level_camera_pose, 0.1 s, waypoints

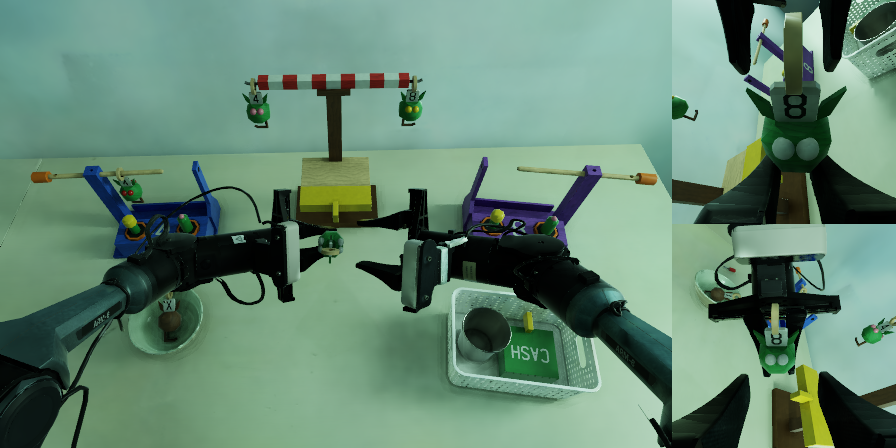R 35 526 322, -87 34 35, 3 -68 73, 53. L -25 569 357, 85 37 37, 0 71 -70, 23. Camera 766, -1 83 56, 100 2 0
R509631331413534535503432573053 L494642339585537537500571430023

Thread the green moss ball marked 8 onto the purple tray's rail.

R509632331413533536504432573054 L495643340586536537501570429013
